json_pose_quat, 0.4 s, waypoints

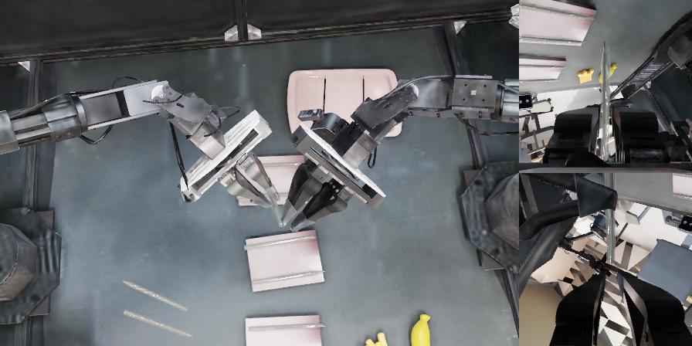R -27 -36 265, -55 72 -44, -46 -69 -56, 9. L 23 -11 209, -51 -61 -60, 49 -78 38, 7. Camera -184 14 937, 32 -2 -95, -10 -100 -1
{"right": {"position": [-0.027, -0.036, 0.265], "rotation": [0.379, -0.841, 0.105, 0.372], "gripper": 0.009}, "left": {"position": [0.023, -0.011, 0.209], "rotation": [0.282, 0.880, 0.169, -0.343], "gripper": 0.007}}

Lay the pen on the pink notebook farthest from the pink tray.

{"right": {"position": [-0.009, -0.059, 0.278], "rotation": [0.375, -0.846, 0.105, 0.363]}, "left": {"position": [0.022, -0.011, 0.209], "rotation": [0.283, 0.884, 0.162, -0.335], "gripper": 0.000}}
